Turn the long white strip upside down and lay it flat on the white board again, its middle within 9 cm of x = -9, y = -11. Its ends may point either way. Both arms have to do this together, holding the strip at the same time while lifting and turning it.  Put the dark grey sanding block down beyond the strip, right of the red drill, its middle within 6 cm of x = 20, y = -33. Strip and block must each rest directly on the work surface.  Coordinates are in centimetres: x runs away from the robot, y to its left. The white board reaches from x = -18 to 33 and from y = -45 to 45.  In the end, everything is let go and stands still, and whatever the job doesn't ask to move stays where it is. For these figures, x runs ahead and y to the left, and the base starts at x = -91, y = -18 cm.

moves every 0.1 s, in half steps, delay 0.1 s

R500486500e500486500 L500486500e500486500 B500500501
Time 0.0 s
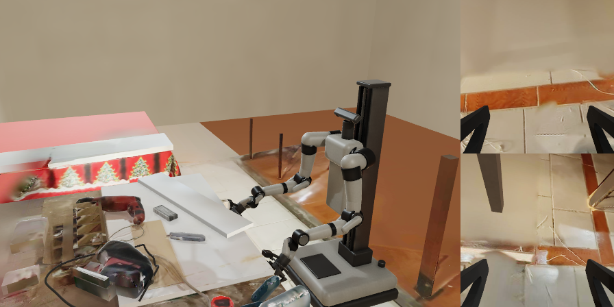C520 R492789760425564483463480591089e606738794 L542796637437570466468516593090e647738685

R500472496e500472500 L501476503e500472500
R499460497e500460500 L501464503e500460500
R501456496e501456498 L501460503e500456500
R501454498e501456498 L501458503e500454500
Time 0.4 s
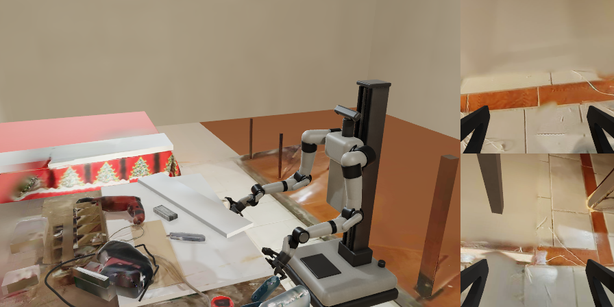C520 R492785760425564483463480591089e606734794 L542792637437570466468516593090e647735685

R501454498e500454500 L501458503e500454500
R499456497e500454500 L501460503e500456500
R500456496e499456497 L501460503e500456500
R502456494e501456498 L501458503e500456500
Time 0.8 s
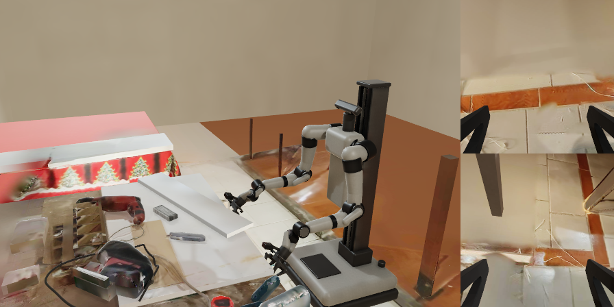C520 R492778761425564483463480591089e606727794 L542785637437570466468516593090e647728685

R502456494e501456498 L501458503e500454500
R500454494e501454498 L502458501e500454500
R500456494e499454497 L501458503e500454500
R500454496e500456500 L501458503e500456500
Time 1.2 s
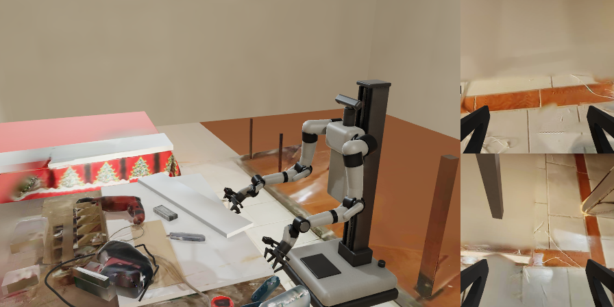C520 R492771761425564483463480591089e606721794 L542779637437570466468516593090e647722685

R501456496e500456500 L502458501e500456500
R502456494e501456498 L502458501e500456500
R502456494e501454498 L501456503e500454500
R500456494e499454497 L501456503e500454500
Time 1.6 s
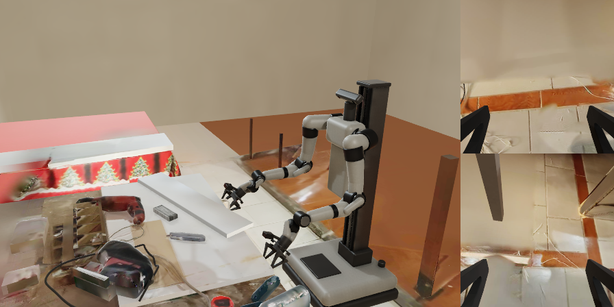C520 R492765761425564483463480591089e606714794 L542772637437570466468516593090e647715685

R500456494e499456497 L500458500e500454500
R502456494e501456498 L500458500e500456500
R502456494e500456500 L501458503e500456500
R500456494e500454500 L501458503e500456500
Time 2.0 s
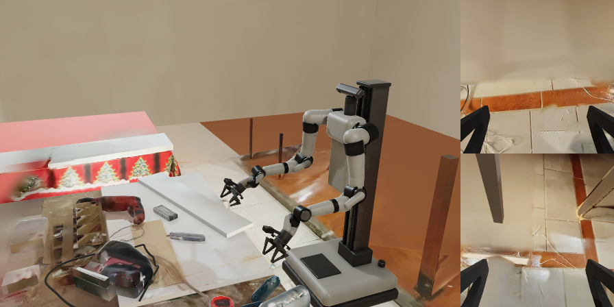C520 R492757761425564483463480591089e606706794 L542764637437570466468516593090e647707685

R500454496e499454497 L502458501e500454500
R502456494e501456498 L502458501e500454500
R502456494e501456498 L501456503e500454500
R500456494e501456498 L501458503e500456500
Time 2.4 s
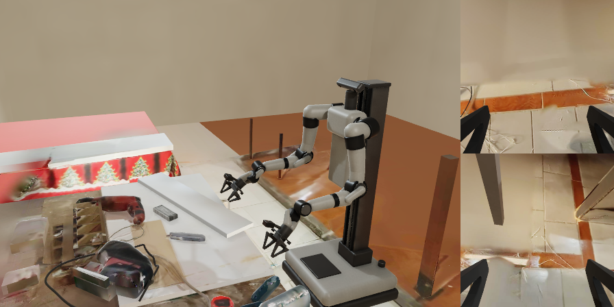C520 R492750761425564483463480591089e606700794 L542758637437570466468516593090e647701685

R500454496e500456500 L502458501e500456500
R500454496e500456500 L502458501e500454500
R502456494e501454498 L501456503e500454500
R502456494e501454498 L501458503e500454500
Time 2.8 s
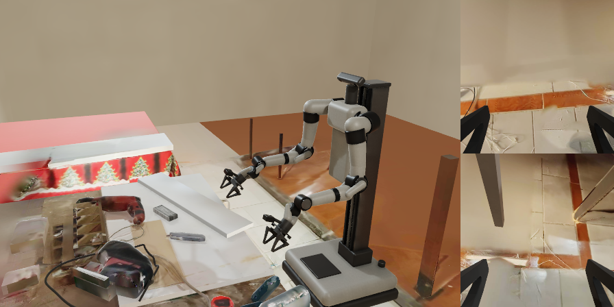C520 R492743761425564483463480591089e606692794 L542750637437570466468516593090e647693685

R502454494e501456498 L499458502e500454500
R500454494e501456498 L502458501e500456500
R500456494e499456497 L500456500e500456500
R500456496e500456500 L501458503e500456500
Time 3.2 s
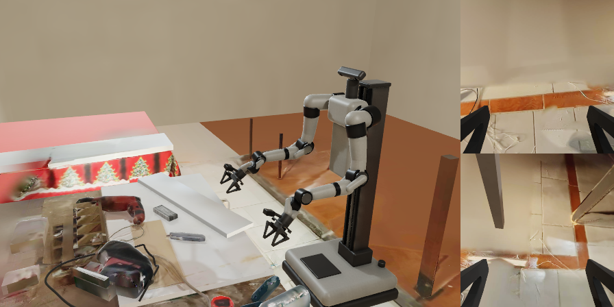C520 R492737761425564483463480591089e606686794 L542744637437570466468516593090e647687685

R501456496e500456500 L501458503e500454500
R502454494e501454498 L502458501e500454500
R502454494e501454498 L502458501e500454500
R500456494e499456497 L501458503e500456500
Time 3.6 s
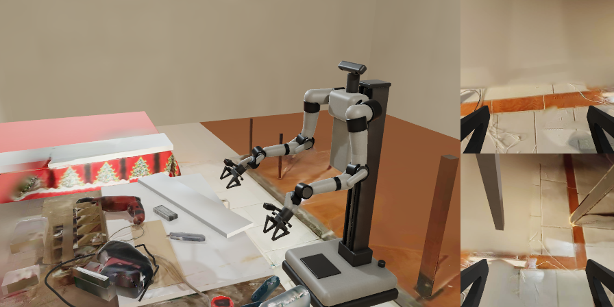C520 R492729761425564483463480591089e606678794 L542736637437570466468516593090e647679685

R500456494e499456497 L499456502e500456500
R500456494e501456498 L502458501e500456500
R501454496e500454500 L502458501e500454500
R501454496e500454500 L501456503e500454500
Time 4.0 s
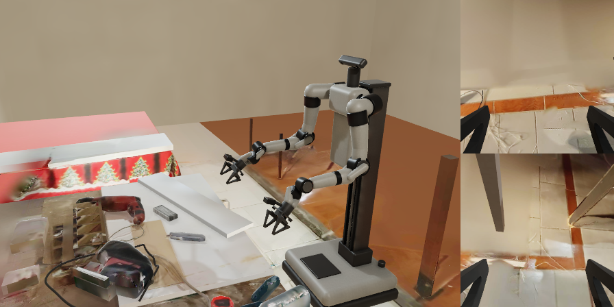C520 R492722761425564483463480591089e606671794 L542729637437570466468516593090e647672685

R500456494e501456498 L501456503e500454500
R500456494e499456497 L502458501e500456500
R500454494e501456498 L502458501e500456500
R501456496e500456500 L501458503e500454500
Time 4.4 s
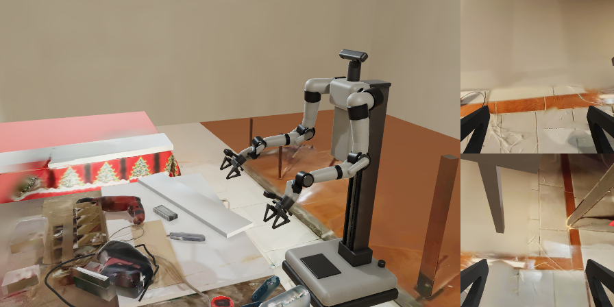C520 R492715761425564483463480591089e606664794 L542722637437570466468516593090e647665685

R502456494e501456498 L501458503e500454500
R500460494e501460498 L502464501e500460500
R500474496e499474497 L502478501e500474500
R500486496e500486500 L501490503e500486500
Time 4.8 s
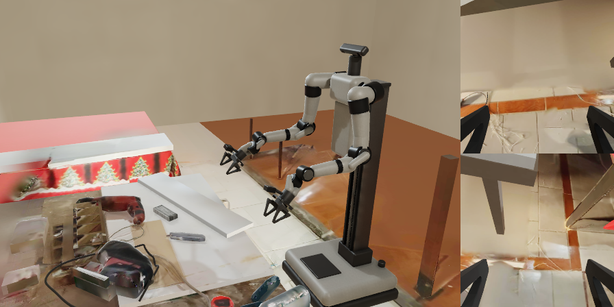C520 R492708761425564483463480591089e606658794 L542715637437570466468516593090e647659685

R501494496e500494500 Le500494500
R502496494e501496498 Le500496500
R502498494e501496498 Le500496500
R500496494
R500496496
R501498496
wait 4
R502496494501494496500 L500494504501506496500
R502492488505488493500 L500490511500512494500
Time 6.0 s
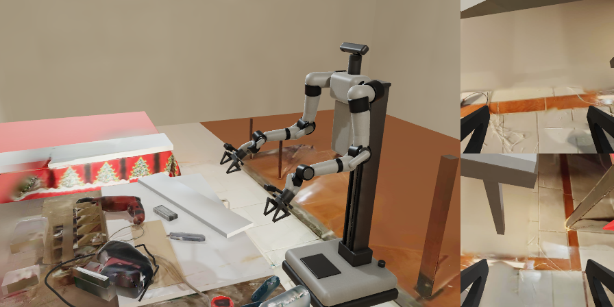C520 R492708760426565483462480590089e605656795 L542715638437570466469517593090e648657684

R504482478509474488488 L502480522500526487489
R501472473512466485488 L500468528501536481489
R500468472516462485484 L500460528499540478485
R499468474518460485491 L500460528497542480491
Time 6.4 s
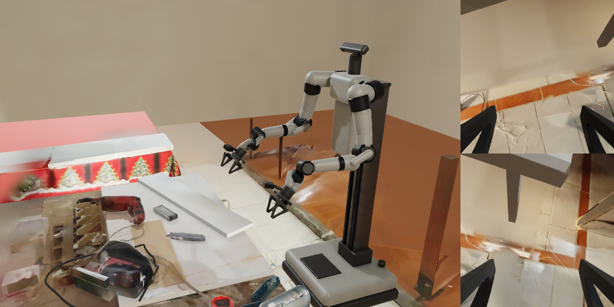C520 R494706754437573474444480580074e600652799 L543713644440577479489518598075e650654677

R499470474520460486485 L502464529495542479485
R497474480522462487491 L504466525493542478491
R496476477523460489486 L499462521491542479486
R493472474525460490491 L495460519488540481491
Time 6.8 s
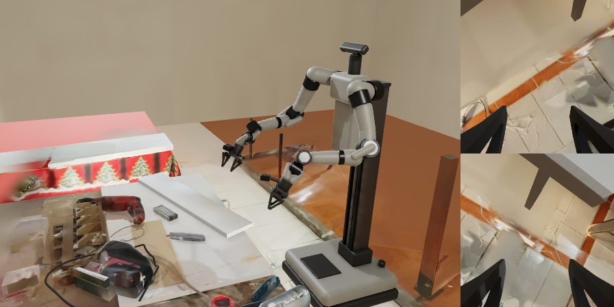C520 R496703747455583468421479558055e589641803 L544708652449586495522518596056e649645666

R488472474524462492485 L493462519486540480486
R485468467524460494491 L492464521486542480492
R482470463523460496485 L490466516485540482486
R484472456522460498491 L486466514485540484491
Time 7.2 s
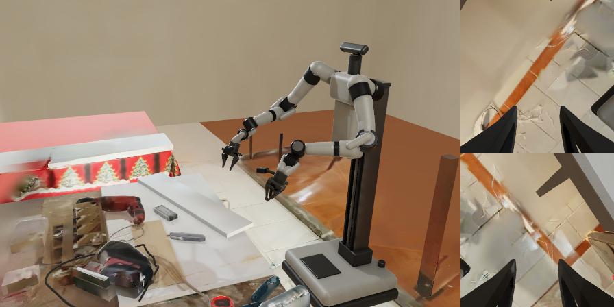C520 R496700741470591473407478529036e579629800 L543703660462592502552520583037e643632658

R482472455523460500485 L483468517482542485485
R483476453524458498491 L480468518482542485491
R483478453523460500485 L478468520481540487486
R483476449523460502491 L473466526480542491492
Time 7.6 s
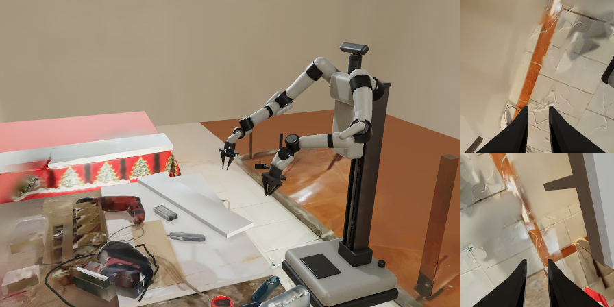C520 R494698735478596481402478501018e573620791 L543700663473596501573520565019e636622655

R488480451523462502492 L475470527482538491492
R491482456520466503500 L479474522484534492500
R495486468512478502494 L483480513489522496494
R497490480506486500500 L488484508492514497500
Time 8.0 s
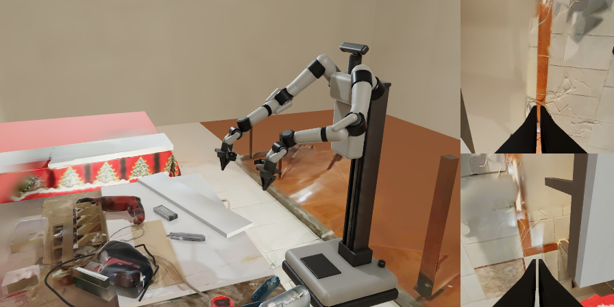C520 R491695726481598491407479471001e571614777 L539695669479598494590521539001e629615657

R496494494504494501500 L497492503496506499500
R497496501 L499494502
R499496502 L497494501
L498496499
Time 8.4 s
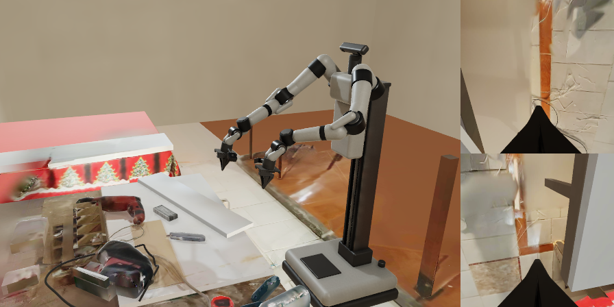C520 R491695724481598492408479467000e571612774 L538695669480598493591521535000e628614657

R497496501 L498496499
R497496501 L497494501
L497494501
L497494501
R499496502
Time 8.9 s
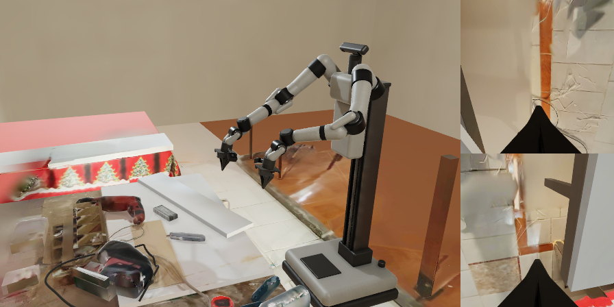C520 R491695724480598492408479467000e571612774 L538694669480598493591521535000e628614657

hold
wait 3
B505500500
B510501500
B515501500
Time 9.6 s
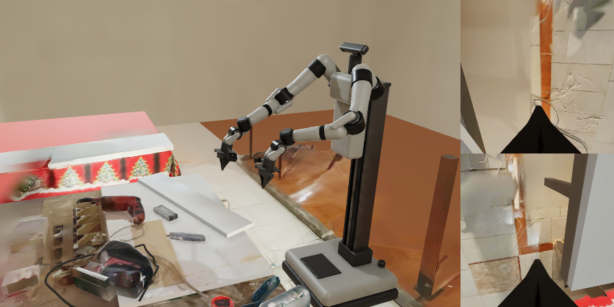C520 R490695724480598493408479467000e571612774 L537694669480598493591521534000e627614657

B518501500
B519502500
B519502500
B519503500
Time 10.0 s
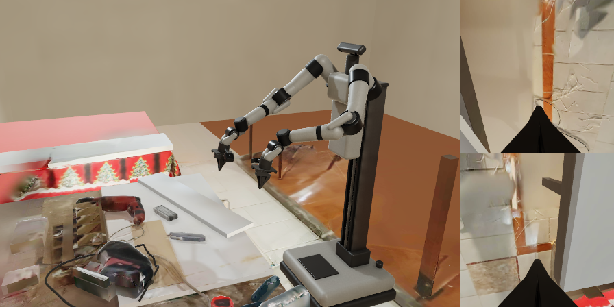C520 R486695722480598493408479467000e567612772 L533694668480598493591521534000e624614656

B519503500
B519503500
B519502500
B519502500
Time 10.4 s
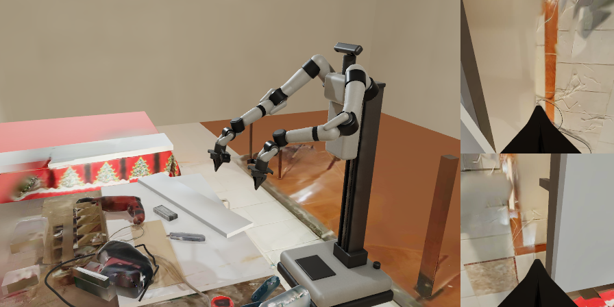C520 R483695721480598493408479467000e563612770 L530694666480598493591521534000e620614654

B519502500
B519502500
B519503500
B519503500
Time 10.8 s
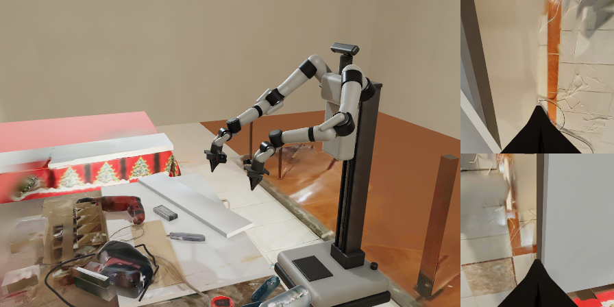C520 R478695719480598493408479467000e558612768 L525694664480598493591521534000e615614652

B519503500
B519502500
B519502500
B519502500
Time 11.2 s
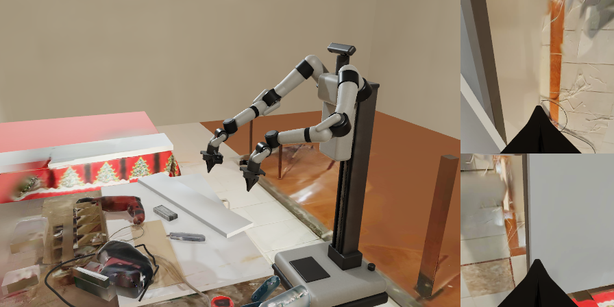C520 R474695716480598493408479467000e554612766 L521694661480598493591521534000e611614649

B519502500
B519503500
B519503500
B519503500
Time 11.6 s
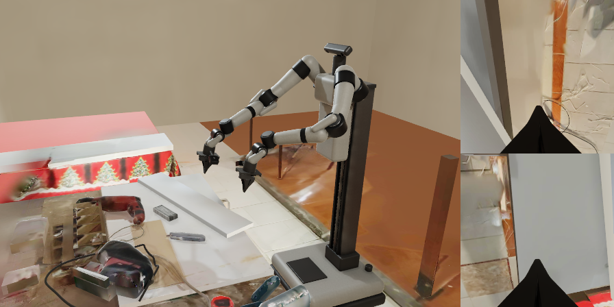C520 R469695714480598493408479467000e549612764 L516694659480598493591521534000e606614647

B519502500
B519502500
B519502500
B519503500
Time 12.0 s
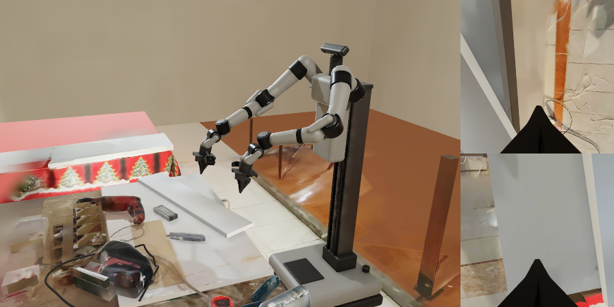C520 R465695712480598493408479467000e545612762 L512694657480598493591521534000e602614645

B519503500
B519503500
B519502501
B519502501
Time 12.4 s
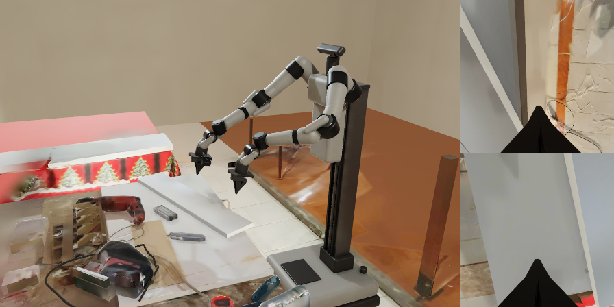C520 R460695710480598493408479467000e540612759 L507694655480598493591521534000e597614643

B519502500
B519502500
B520503500
B520503500
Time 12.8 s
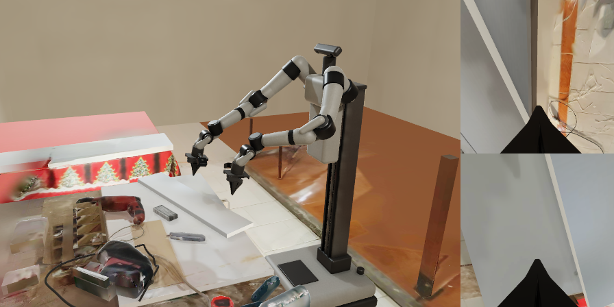C520 R456695708480598493408479467000e536612758 L503694653480598493591521534000e593614641

B519503500
B519503500
B519502500
B519502500
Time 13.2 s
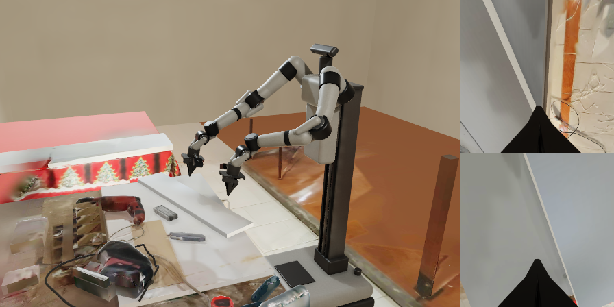C520 R451695705480598493408479467000e531612755 L498694651480598493591521534000e588614639

B519502500
B519502500
B519503500
B519503500
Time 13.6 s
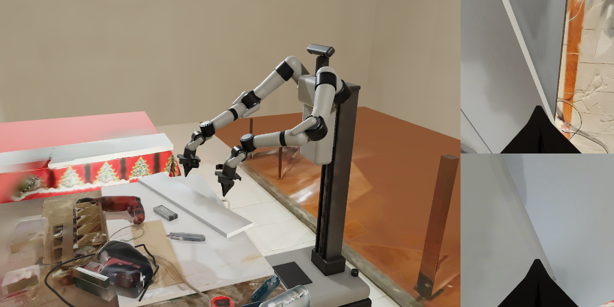C520 R446695703480598493408479467000e527612753 L493694649480598493591521534000e584614637

B519503500
B519502500
B519502500
B519502500
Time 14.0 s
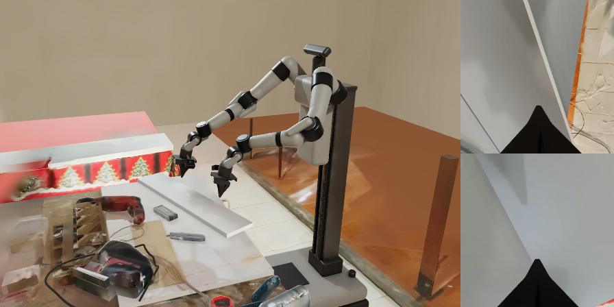C520 R443695701480598493408479467000e523612751 L490694647480598493591521534000e580614635

B519503500
B519503500
B519503500
B519502500
